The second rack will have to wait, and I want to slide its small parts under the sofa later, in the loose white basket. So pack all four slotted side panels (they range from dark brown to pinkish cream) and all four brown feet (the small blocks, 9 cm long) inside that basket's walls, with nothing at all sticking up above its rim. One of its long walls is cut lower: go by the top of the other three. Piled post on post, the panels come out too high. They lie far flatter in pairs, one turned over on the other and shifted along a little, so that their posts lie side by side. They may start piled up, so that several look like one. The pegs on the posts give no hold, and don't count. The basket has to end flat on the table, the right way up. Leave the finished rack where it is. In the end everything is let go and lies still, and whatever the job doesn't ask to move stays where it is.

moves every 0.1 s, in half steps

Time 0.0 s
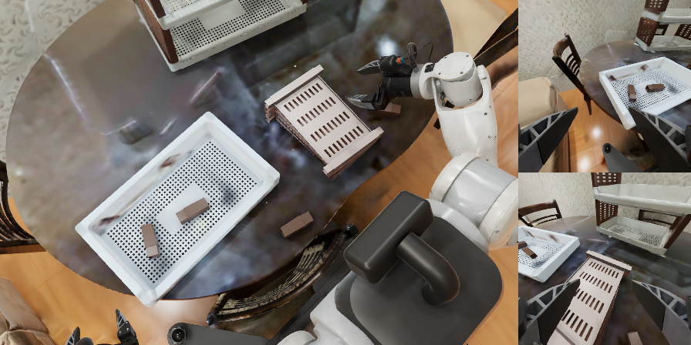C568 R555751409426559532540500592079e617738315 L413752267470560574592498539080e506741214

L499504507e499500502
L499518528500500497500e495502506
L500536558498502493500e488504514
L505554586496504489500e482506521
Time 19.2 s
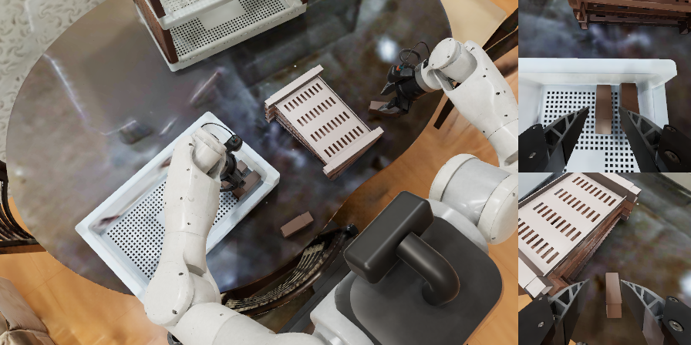C568 R582782414456589511522499598047e635717334 L478788365524594524572499431047e462713273

R512512505500496494500 L503488503
R512510505500498494500 L502490501
R512510505500498494500 L500490500
R509510505498498496500 L500490500
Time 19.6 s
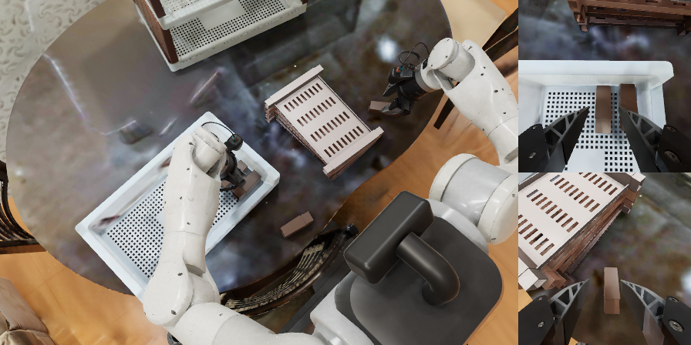C568 R584784415459591509520499598047e635716335 L478787365524594524572499431047e462713273

R509508505498498496500e504486514 L500490503
R507506504e505486512 L500490503
R510508504500498494500 L502490501
R510510501 L502492501
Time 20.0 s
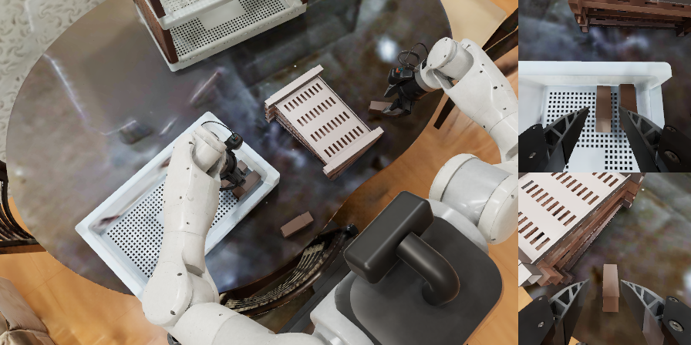C568 R585786415461592508519500598047e636714337 L478786365524594524572499431047e462712273

R507506504498498496500 L502492501
R506506505 L500490503
R505504504501498496500 L500490503
R506504502 L502492501
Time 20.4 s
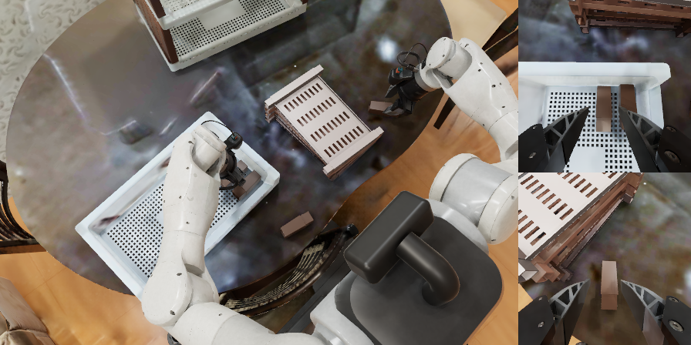C568 R586787416463593507518500598047e635713338 L478785365524594524572499431047e461712273

R506506502500500497500 L502492501
R509508502498500496500 L500492500
R507506504 L500492500
R506504505500498497500 L500490503
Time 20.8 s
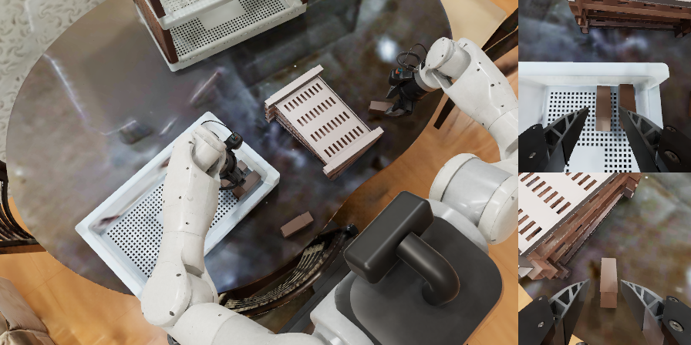C568 R588789416465593506518500598047e635713339 L478785365524594524572499431047e461712272

R506506502 L500490503
R503504503500498497500 L500492503
R502502501 L502494501
L502494501
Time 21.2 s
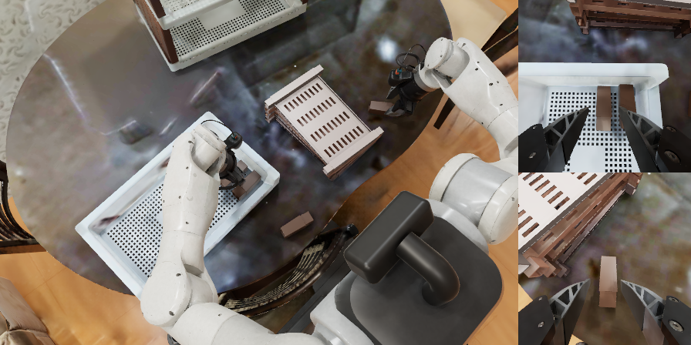C568 R588789416466594506517500599047e635713340 L478784365524594524572499431047e461712273

L502494501
L502496501
L500496500
hold
